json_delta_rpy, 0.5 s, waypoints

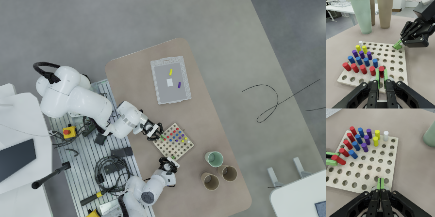R 421 -151 30, 55 34 -76, 53 -85 0, 0. L 410 -16 44, 48 -76 -43, -85 -53 0, 12. Camera 406 -19 1437, 5 13 -99, 94 -35 0

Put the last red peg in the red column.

{"right": {"position": {"x": -2.3, "y": -1.2, "z": -3.0}, "rotation": {"roll": -0.3, "pitch": 0.4, "yaw": 0.0}}, "left": {"position": {"x": -0.3, "y": 0.1, "z": -13.7}, "rotation": {"roll": -0.1, "pitch": 0.1, "yaw": 0.0}, "grip": 0.00}}
